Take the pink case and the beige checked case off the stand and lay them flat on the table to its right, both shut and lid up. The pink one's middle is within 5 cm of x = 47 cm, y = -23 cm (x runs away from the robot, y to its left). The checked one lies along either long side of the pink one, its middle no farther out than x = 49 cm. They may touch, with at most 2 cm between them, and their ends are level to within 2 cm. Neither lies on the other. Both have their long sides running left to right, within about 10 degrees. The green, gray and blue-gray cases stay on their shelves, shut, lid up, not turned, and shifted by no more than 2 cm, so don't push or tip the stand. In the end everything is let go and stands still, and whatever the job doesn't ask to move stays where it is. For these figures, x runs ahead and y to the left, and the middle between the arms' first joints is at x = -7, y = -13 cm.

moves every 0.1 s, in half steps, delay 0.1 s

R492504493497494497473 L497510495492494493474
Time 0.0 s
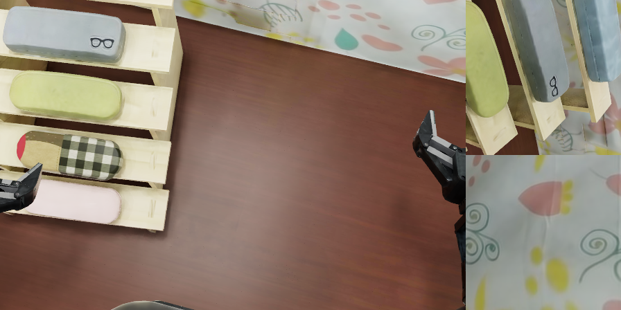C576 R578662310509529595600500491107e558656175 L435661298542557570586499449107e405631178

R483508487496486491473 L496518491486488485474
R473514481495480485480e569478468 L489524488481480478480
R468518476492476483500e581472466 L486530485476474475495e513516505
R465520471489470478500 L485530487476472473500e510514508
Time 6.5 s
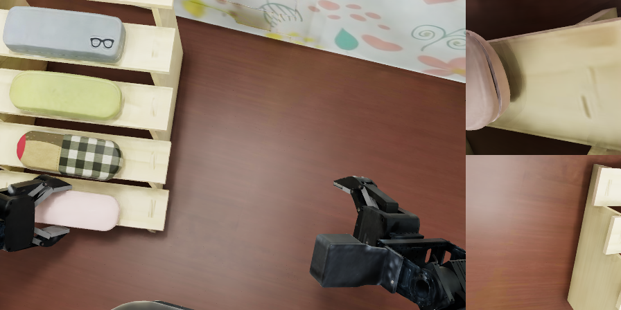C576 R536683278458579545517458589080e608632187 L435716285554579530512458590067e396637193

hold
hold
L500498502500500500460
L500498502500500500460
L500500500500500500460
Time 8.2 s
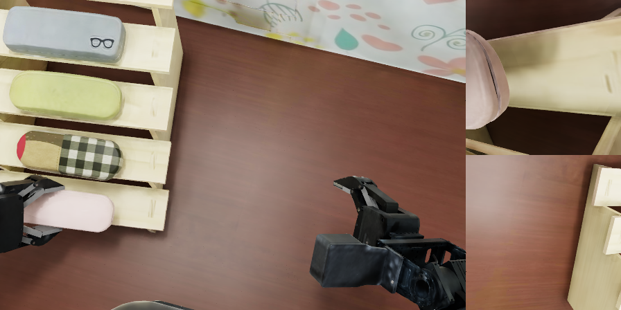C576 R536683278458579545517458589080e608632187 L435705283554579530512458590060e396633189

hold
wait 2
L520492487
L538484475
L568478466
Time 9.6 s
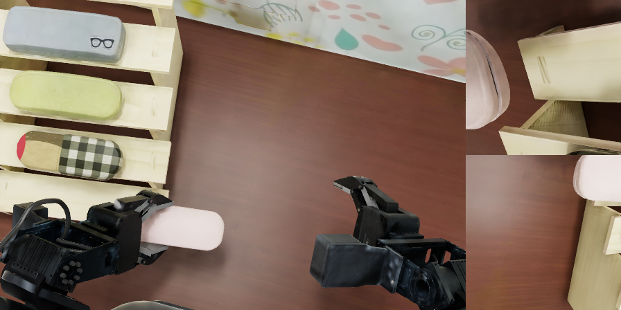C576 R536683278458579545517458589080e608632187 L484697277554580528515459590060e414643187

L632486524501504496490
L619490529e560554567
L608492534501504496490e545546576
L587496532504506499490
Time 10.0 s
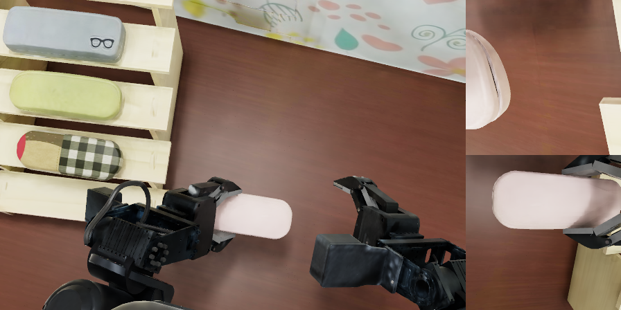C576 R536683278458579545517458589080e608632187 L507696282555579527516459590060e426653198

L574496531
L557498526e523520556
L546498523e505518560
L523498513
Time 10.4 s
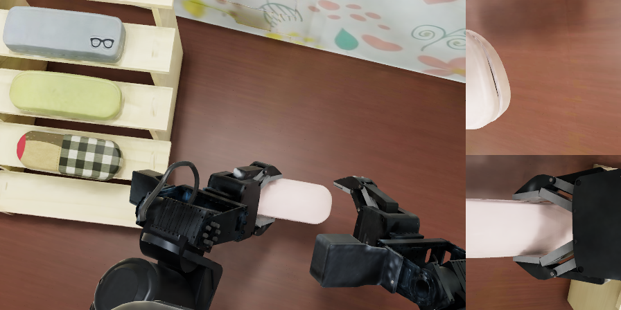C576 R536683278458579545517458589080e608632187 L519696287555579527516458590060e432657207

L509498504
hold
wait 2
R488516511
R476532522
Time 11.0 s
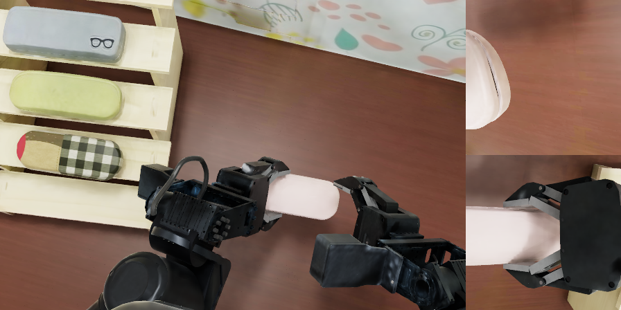C576 R535683279458579546517457589080e607633188 L520696288556579527516458589060e432658211

R469544527
R470546529
R477540524
R482532518
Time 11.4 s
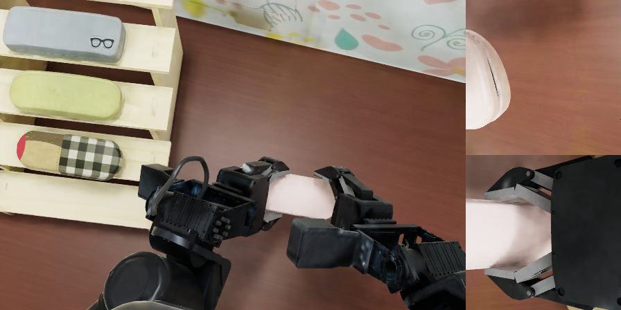C576 R529692284458579545517458589080e602639192 L520696288556579527517458589060e432658211

R492516510500500500460
R498506502500500500460
R502502502500500500460
R502502500500500500460
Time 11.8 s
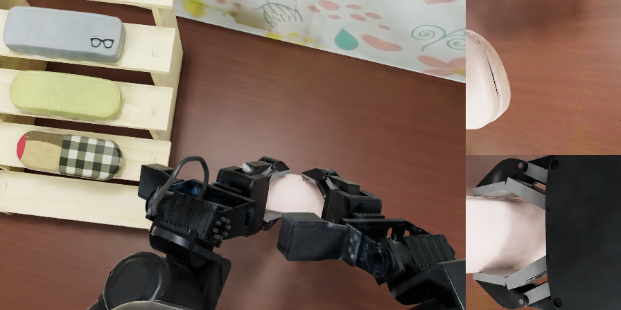C576 R528694285458579545517458589060e600641194 L520696288556579527517458589060e432658211

R502502500500500500460
R502502500500500500460
hold
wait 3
L500500500500502500521
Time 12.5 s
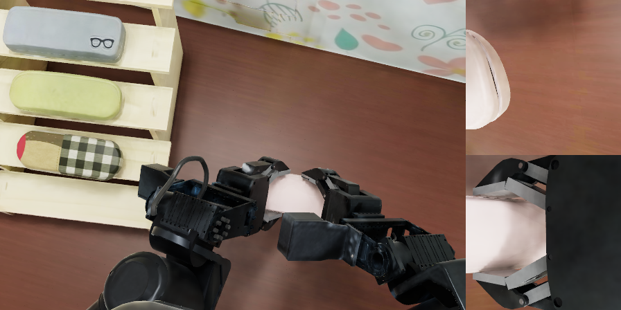C576 R528694285458579545517458589060e600641194 L520696288556579527516458589060e432658211

L500500500500502500521
L500500500500500500518
L500500500500500500505
hold
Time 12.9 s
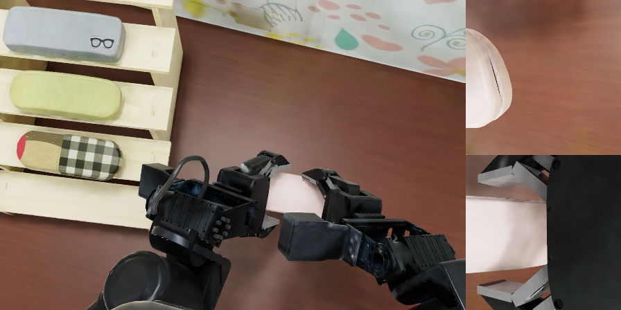C576 R528694285458579545517458589060e600641194 L520696288556578527517458589080e431658211

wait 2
L479486497
L459472493502500500500
R515506513 L425470496504498499500e418482498
R530512526 L403472495506500499500e394470495
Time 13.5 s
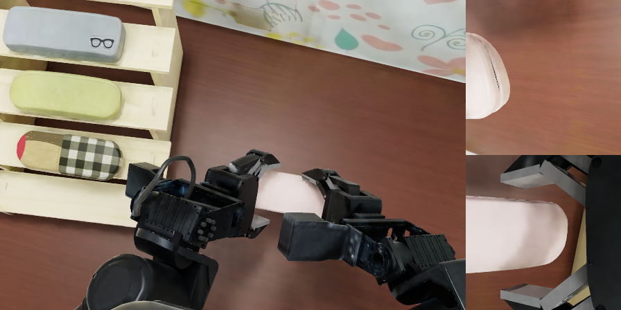C576 R528695286457579544517459589060e600640194 L513691286557577527516457589080e423655209

R554520550502504498490 L378476504509500502500
R566522567 L368482505506498501500
R576528586502506500490 L361490508507498503500
R579530599502508500490 L359494509507498503500
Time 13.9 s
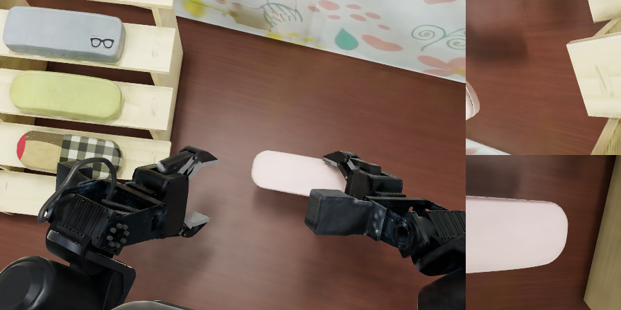C576 R538700295458579545518459589060e601640197 L491687288558575531516452586080e404647206

R574530602502506500490 L357496509507498503500e418412455
R565530598502504500490 L353500510507498505500e436414453
R555532592502506500490 L353504512505496505500
R546532586 L356506513505496505500
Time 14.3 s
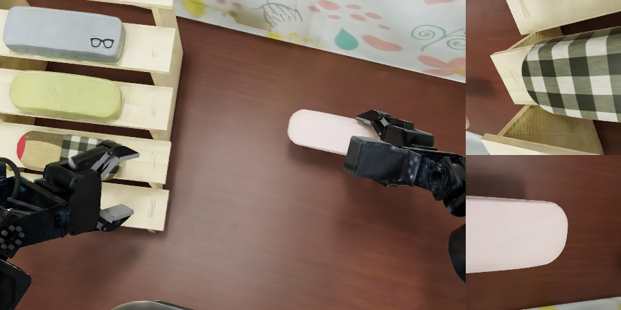C576 R555708315460579547522458588060e598641210 L461685290559572536515447583080e387629198

R532534573502504500490 L370506512505496503500
R527536566 L379508510505498503500
R516540552 L400506510
R514540544 L412506509503498503500
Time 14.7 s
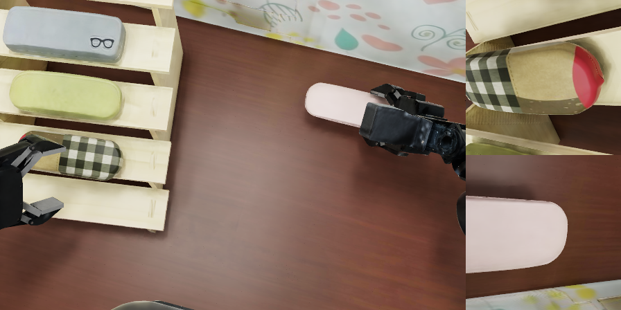C576 R561717327461578548523458588060e592642221 L438685292558571539514444582080e381619195

R507536531 L434502506
R503532524 L446504506502498500500
R497526515 L472502504
R496520511 L488502501
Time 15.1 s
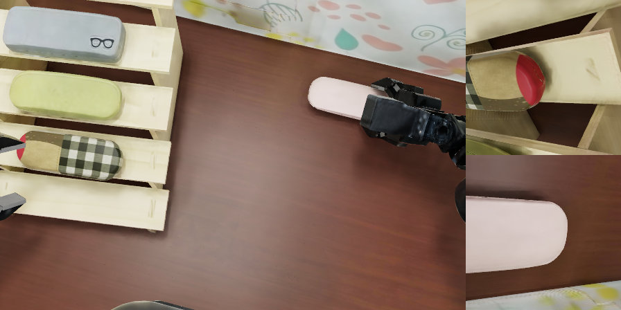C576 R562724332461578548524458587060e587642228 L427686294558571541514442581080e380617195

R495508507 Le507508494
R497500505 Le507508494
R497496505
R497496503
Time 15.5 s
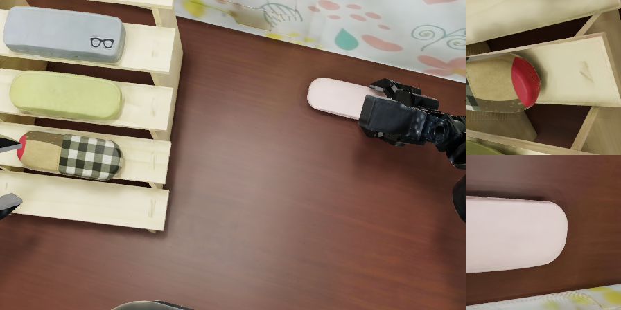C576 R562726332461579548524458588060e586642230 L427686293558570541514442581080e380617194

R495496503
R495498503
R497498503
hold
hold
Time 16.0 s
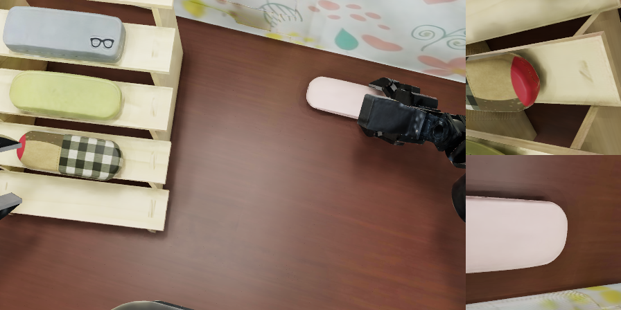C576 R562725332461578548523458587060e586642230 L427686293558570541514442581080e380618195

hold
R500500500500500500519 L512516510
R500500500500500500519 L526530517
R506484489500500500518 L538540522500498500500
R511466475498500500507 L542544525
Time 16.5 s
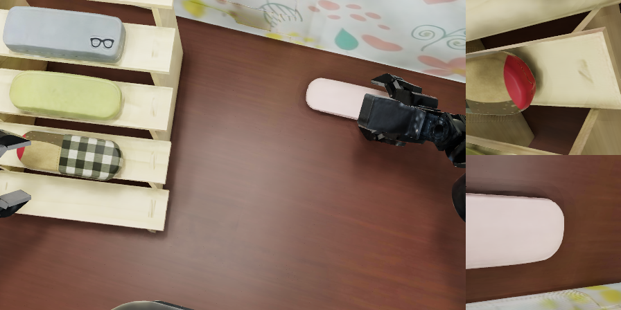C576 R561724332461578549523457587077e588641228 L431691296557571541513442581080e381621198

R512448450 L542542525
R506436433500498500500 L536538525502500498500
R487426413 L529530520
R476422401500496500500 L526526517
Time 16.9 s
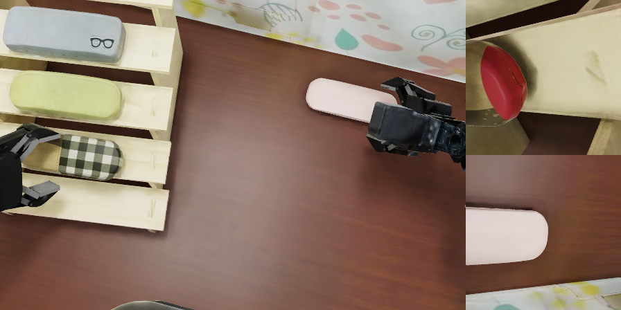C576 R562710321461578548523457587079e597640214 L438699301557570542512442580080e383627203

R460424392 L520520514
R455430391498496500500 L517516511
R444434394498494500500 L510510506
R443438398 L504504501
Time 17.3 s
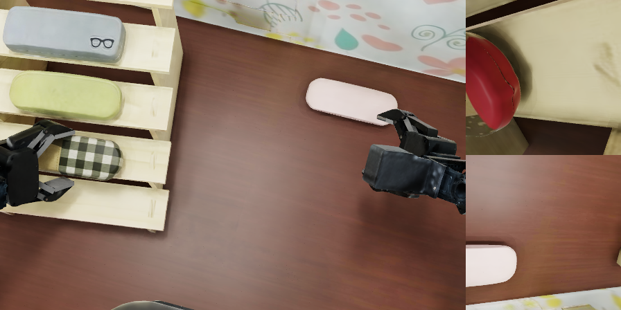C576 R553694302460578548521457588079e605635198 L441702303558570542512442580080e384630206

R440448407498496500500 L498502490498500500500
R443456416 L498504480494500501500
R448466430498496500500 L497502476490500502500
R451476437 L497498478488498503500
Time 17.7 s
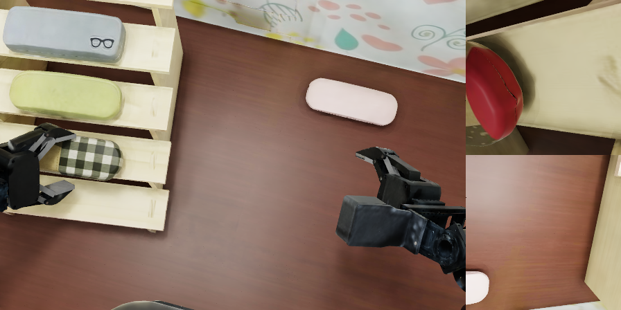C576 R541684286459578547519457588079e608632190 L441702301557572540513444582080e384630205

R458488450 L499500486492500502500
R462494459498496500500 L500502492
R476498477 L500502500
R490502490 L501502506
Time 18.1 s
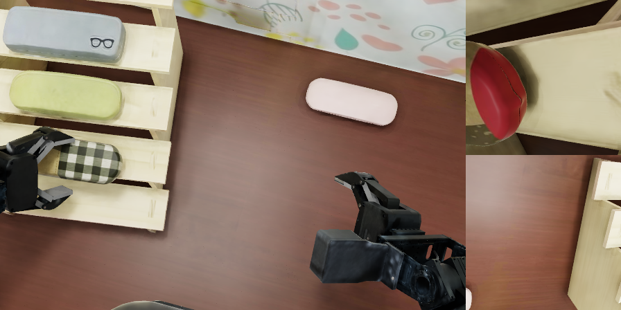C576 R535681279459578546517457589079e608632188 L440702300556573538513447584080e383629205

R499502496 L501502506
hold
hold
hold
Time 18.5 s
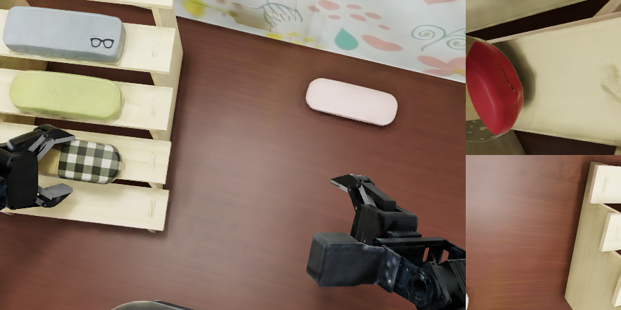C576 R534682278458578546517458589079e608632188 L440702300556574537513447584080e383629207

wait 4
L491494506486498501494
L481486515474498504494
L485486518486500503489
L497490513500500500492
L500498502500500500495
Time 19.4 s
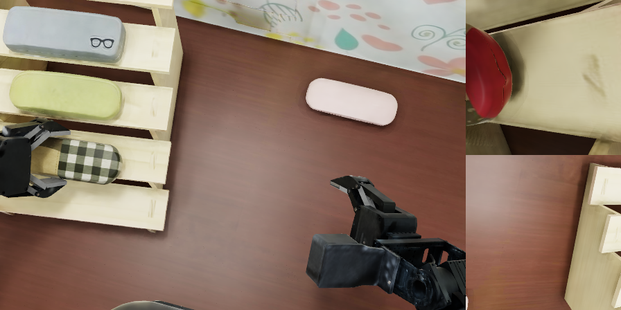C576 R534682278458579546517458589079e608632187 L438700302555578529513458590069e381629210

hold
hold
hold
hold
L500500500500500500460
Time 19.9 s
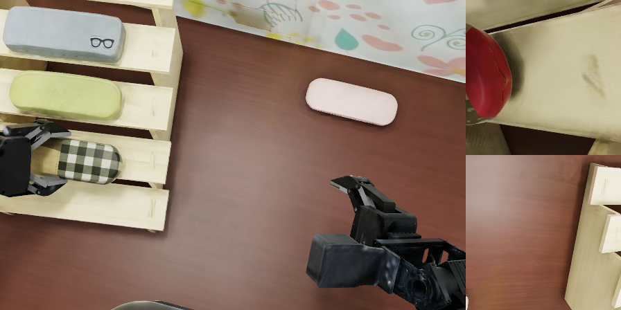C576 R534682278458579546517458589079e608632187 L438701302555578529513458590068e381629210

L500500500500500500460
L500500500500500500460
L500500500500500500460
L500500500500500500460
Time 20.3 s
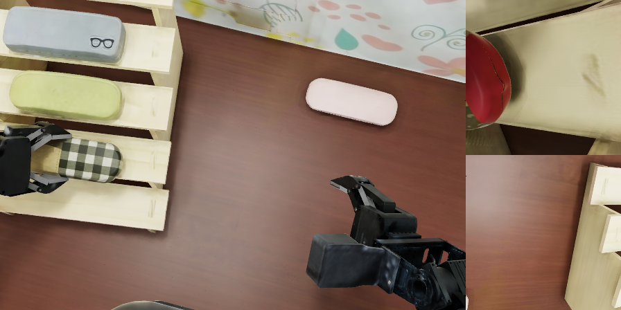C576 R534682278458579546517458589079e608632187 L438700302555578529513458590061e381629210

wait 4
L499478496
L498458492
L498450490
L497450488
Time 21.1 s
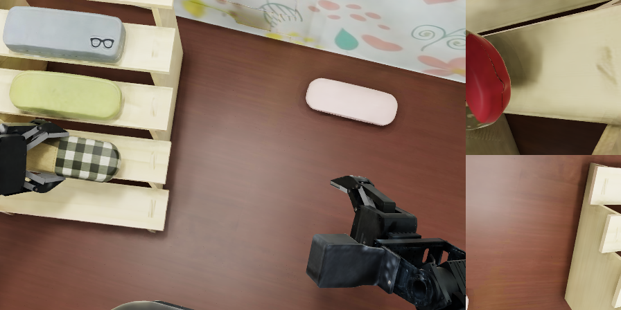C576 R535682278458579546517458589079e608632187 L438694301555578528514458590061e381627208

L498470492e507502478
L498492498e510508488
hold
hold
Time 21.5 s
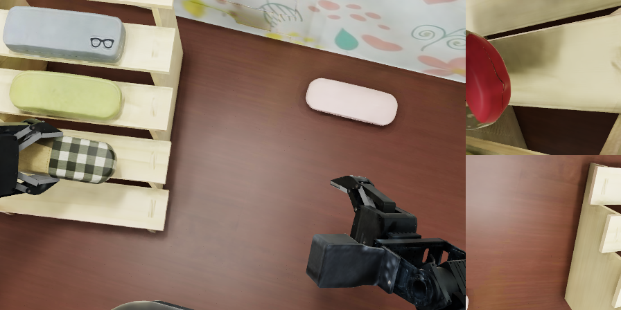C576 R535682278458579546517458589079e608632187 L438690300555578528513458590061e382627204

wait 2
L516494488
L533488474
L566488463
L585490459
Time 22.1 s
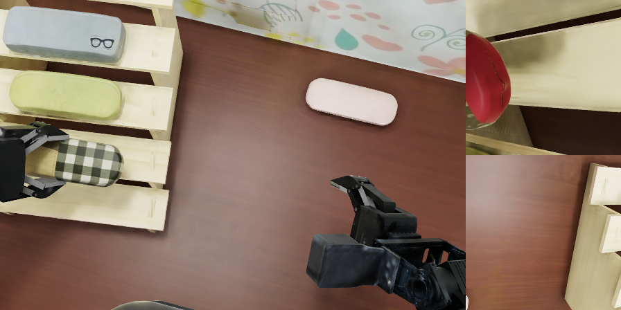C576 R535682278458579546517458589079e608632187 L444688297554579530513458590061e384628203

L610492459
L621496463500504498490
L630498467499506496490
L633500471499504496490e561566515
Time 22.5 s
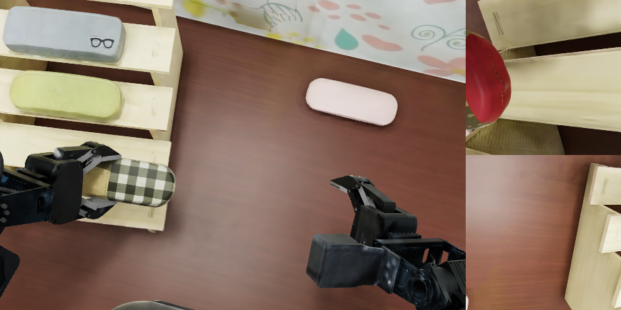C576 R535682278458579546517458589079e608632187 L466689290554580529514458590061e391635203

L635504478e578574518
L637504482501504494490
L630508488499506496490
L625512493499504496490
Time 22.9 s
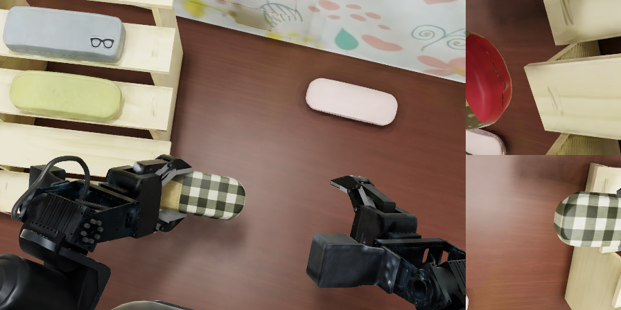C576 R535682278458579546517458589079e608632187 L491691286554579528516458589061e405648207

L615512499
L602514498
L582514502500504498490
L573512504
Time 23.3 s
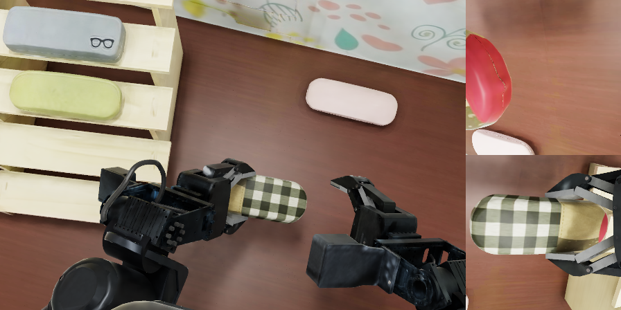C576 R535682278458579546517458589079e608632187 L511694286556578527517458589061e420656212

L555512508
L546510506e521510538
L524506505e503506532
L509498502
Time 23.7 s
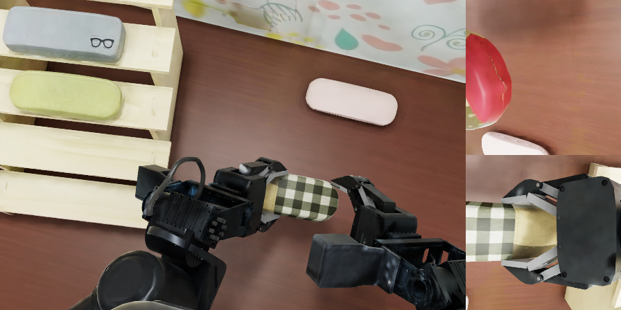C576 R535682278458579546517458589079e607632188 L520696288556578527517458589061e426658216

hold
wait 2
R492520512
R486540521
R477548528
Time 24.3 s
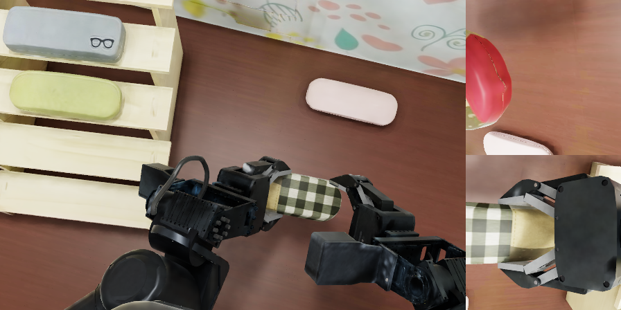C576 R534686280458579545517458589079e606634189 L520696288556578527517457589061e426658218

R476548530500502502500
R477538528
R482530520
R488514513500500500460
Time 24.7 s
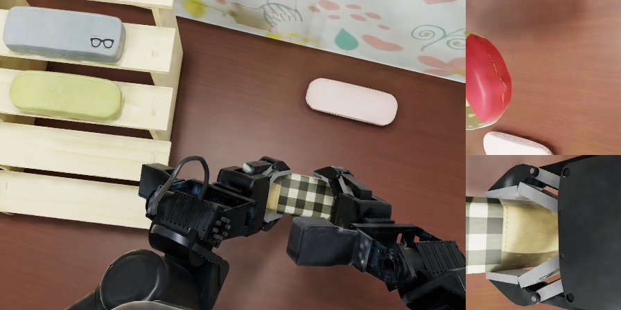C576 R530694285458579546518458589079e601639192 L520696288556578527517457589061e426658218

R495504505500500500460
R499500504502500500460
R499500504502500500460
R498500502500500500460
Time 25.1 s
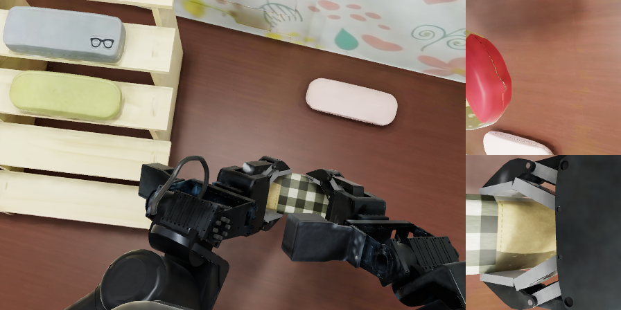C576 R529694285458579546518458589061e600640193 L520696288556578527517457589061e426658218

R498500502500500500460
hold
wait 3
L500500498500500500520
L500500498500500500520
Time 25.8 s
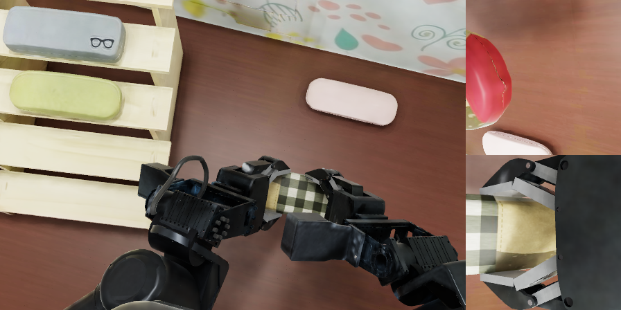C576 R529694285458579545518458589061e600641193 L520696288556578527517457589062e426658218

L500500500500500500517
L500502500498500500505
hold
hold
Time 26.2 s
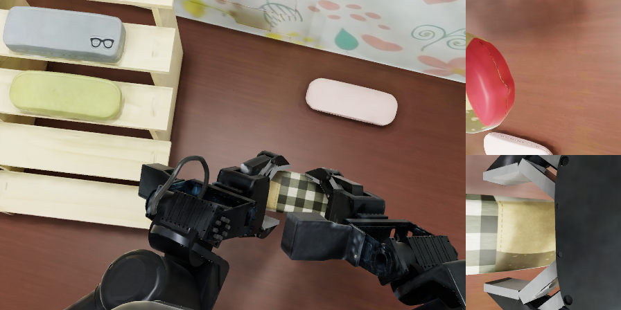C576 R529694285458579546518458589061e600641193 L520696287556578526517458589080e426658218

hold
L487486497
L477470491
R517508511 L466456485
R533514519 L461450482e457490501
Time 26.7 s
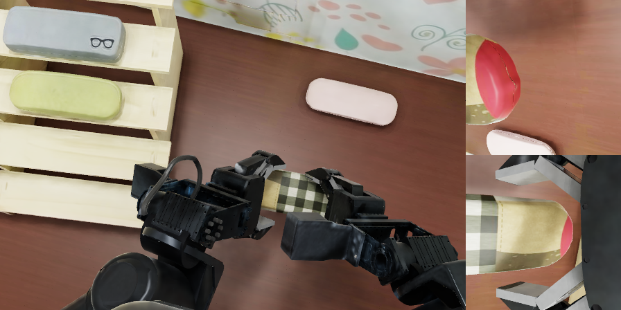C576 R529695285458578545518458589061e600640193 L517691286556578526517458589080e424658217

R562526538502504498490 L462452484e458488503
R574534549502506498490 L469454482
R583542560500508498490 L476464483
R583546568500506498490 L479472486
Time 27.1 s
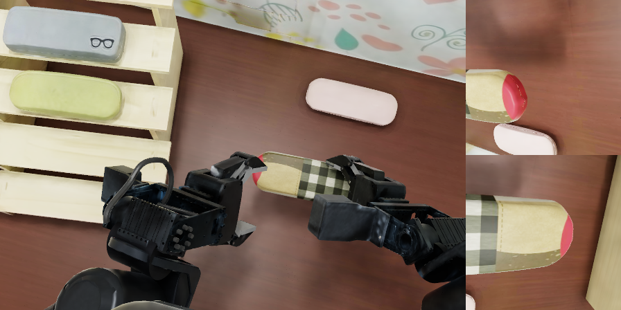C576 R542702294458578546520458589061e602639196 L510681283556578527517458589080e417656217

R571546570502506498490 L486486493
R558546569502506498490 L494496499
R540546561
R532546554500504500490
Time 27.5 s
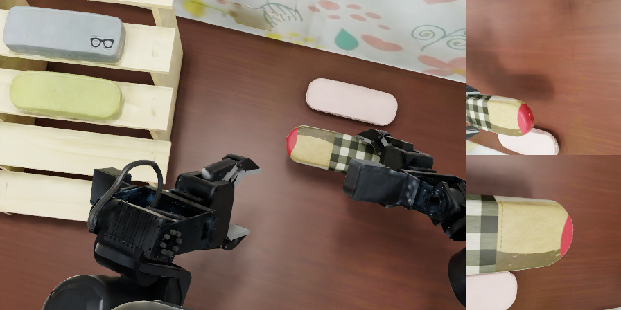C576 R554712307461579548522458588061e599641203 L508679282556578526517458589080e415655217

R520546543 Le490498510
R514544536 Le490498512
R508540525
R506536517
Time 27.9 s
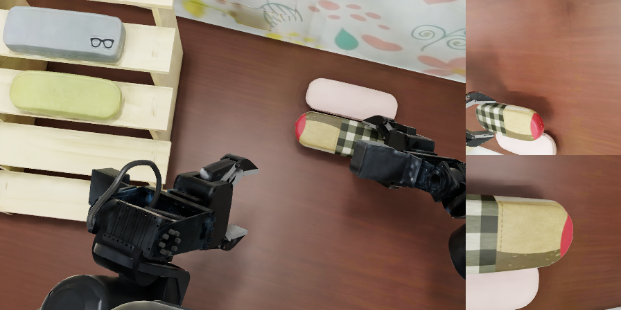C576 R557721314461579548523458588061e595643210 L508679282556579526517458589080e415655217

R502530510
R501524506
R499512504
hold
